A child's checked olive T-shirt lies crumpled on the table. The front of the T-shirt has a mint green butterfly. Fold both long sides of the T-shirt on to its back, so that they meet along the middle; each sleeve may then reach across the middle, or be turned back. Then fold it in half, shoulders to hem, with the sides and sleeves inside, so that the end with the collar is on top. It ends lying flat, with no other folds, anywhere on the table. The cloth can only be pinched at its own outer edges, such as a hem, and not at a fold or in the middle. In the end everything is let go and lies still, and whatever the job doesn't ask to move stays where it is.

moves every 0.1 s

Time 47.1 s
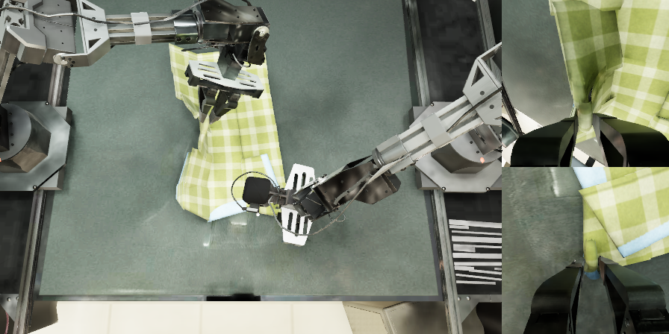C574 R514711285472596505518500598012 L477688328456582462414449490011

L545506502501500498490
L543516502501500495490
L534527501501500495490
L525535499501499497490
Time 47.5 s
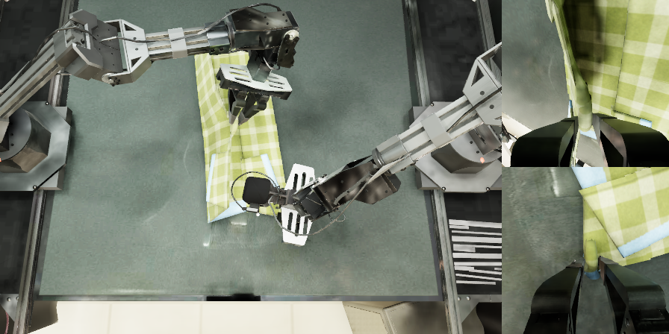C574 R514711285472596505518500598012 L490696329459583462412453491011

L514535498
L507530497501500501490
L504515498
L503505498
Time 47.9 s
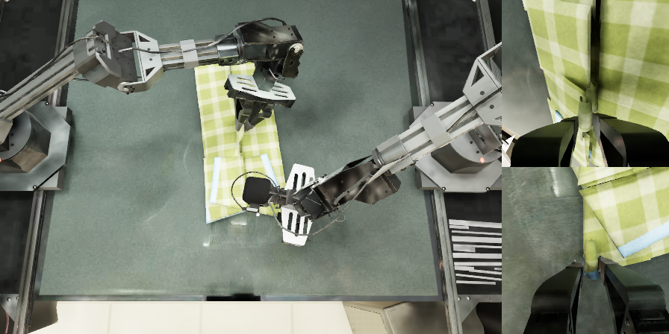C574 R514711285472596505518500598012 L492705329459583462413452490011

L502503497
L502502498
L502501498
L502502498
